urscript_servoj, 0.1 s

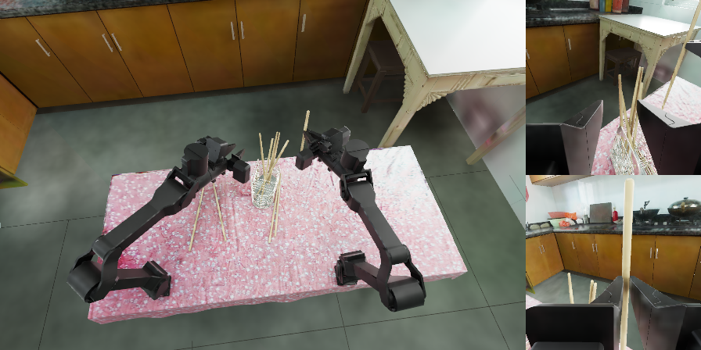R joints 8 65 47 13 -24 2, 374 -188 316, 85 52 -9, 52 -85 -7, 5. L joints -40 77 63 -4 0 -6, 340 25 299, 73 -61 -32, -62 -78 10, 32. Camera -123 -29 989, 47 -2 -88, -6 -100 -1
servoj([0.1373, 1.1424, 0.8173, 0.2311, -0.4134, 0.0277]) # right
rq_move(241) # right
servoj([-0.7032, 1.3516, 1.1072, -0.0744, 0.0005, -0.1053]) # left
rq_move(160) # left

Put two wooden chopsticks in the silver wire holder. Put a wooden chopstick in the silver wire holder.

rq_move(255) # right
servoj([-0.6353, 1.2846, 1.2986, -0.4654, 0.0086, -0.1545]) # left
rq_move(43) # left
